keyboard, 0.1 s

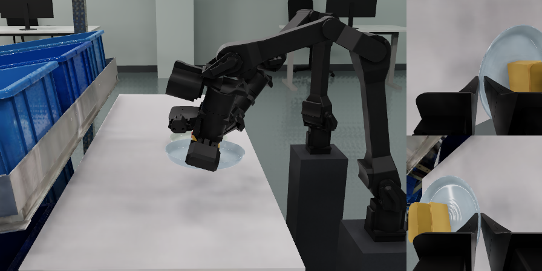R 23 355 1129, -60 74 -31, 18 50 85, 2. L -7 354 953, -25 91 34, 13 -31 94, 6. Camera 472, 0 30 95, 100 0 0

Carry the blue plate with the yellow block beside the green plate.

R> d1 w6 x2 L> d2 w5 x6
